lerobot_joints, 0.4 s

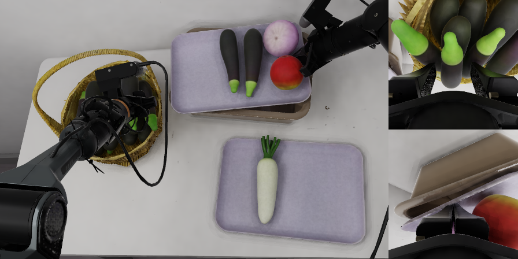R joints 10 135 -111 44 55 -68, 518 -81 109, 22 61 -76, -85 50 16, 0. L joints -3 102 -54 33 12 -47, 425 290 116, 59 10 -80, -20 98 -2, 51. Camera 0 3 863, 42 16 -89, 3 -99 -17
{"right_j1.pos": 10.1, "right_j2.pos": 135.5, "right_j3.pos": -111.2, "right_j4.pos": 43.9, "right_j5.pos": 54.8, "right_j6.pos": -67.7, "right_grip.pos": 0, "left_j1.pos": -2.9, "left_j2.pos": 102.2, "left_j3.pos": -53.7, "left_j4.pos": 32.8, "left_j5.pos": 12.3, "left_j6.pos": -47.4, "left_grip.pos": 51}

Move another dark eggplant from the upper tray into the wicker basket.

{"right_j1.pos": 10.1, "right_j2.pos": 135.5, "right_j3.pos": -111.2, "right_j4.pos": 43.9, "right_j5.pos": 54.8, "right_j6.pos": -67.7, "right_grip.pos": 0, "left_j1.pos": -11.2, "left_j2.pos": 95.6, "left_j3.pos": -61.5, "left_j4.pos": 19.8, "left_j5.pos": 28.5, "left_j6.pos": -39.6, "left_grip.pos": 52}
